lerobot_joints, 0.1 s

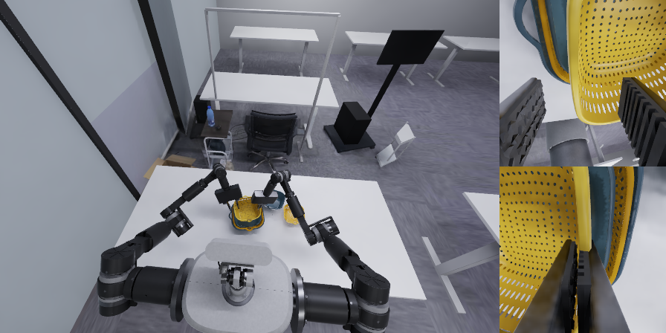R joints -44 95 62 -72 34 109 22, 530 -51 161, -6 25 -97, 24 -94 -26, 2. L joints -134 -93 137 -81 -60 107 -73, 498 99 184, -32 -33 -89, 24 -94 26, 44. Camera -118 -30 1270, 66 5 -75, 9 -100 2
{"right_j1.pos": -44.2, "right_j2.pos": 94.5, "right_j3.pos": 62.0, "right_j4.pos": -71.9, "right_j5.pos": 33.6, "right_j6.pos": 109.3, "right_j7.pos": 22.5, "right_grip.pos": 3, "left_j1.pos": -134.0, "left_j2.pos": -93.3, "left_j3.pos": 136.6, "left_j4.pos": -80.5, "left_j5.pos": -59.5, "left_j6.pos": 106.7, "left_j7.pos": -72.7, "left_grip.pos": 55}

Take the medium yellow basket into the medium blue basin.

{"right_j1.pos": -44.9, "right_j2.pos": 94.5, "right_j3.pos": 61.7, "right_j4.pos": -71.0, "right_j5.pos": 33.2, "right_j6.pos": 107.9, "right_j7.pos": 21.9, "right_grip.pos": 0, "left_j1.pos": -134.8, "left_j2.pos": -92.8, "left_j3.pos": 136.0, "left_j4.pos": -81.1, "left_j5.pos": -60.2, "left_j6.pos": 107.6, "left_j7.pos": -73.2, "left_grip.pos": 55}
